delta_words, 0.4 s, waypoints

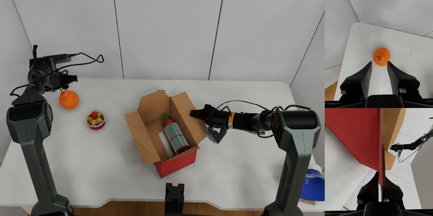R 116 843 629, -87 28 40, -37 -92 -16, 3. L -409 848 766, -10 91 40, 98 1 21, 40. Camera 980, 0 79 62, 100 0 0

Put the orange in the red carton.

R right 0 tipaway 0 close 3 L left 7 down 34 away 20 tipaway 1 ccw 1 close 9
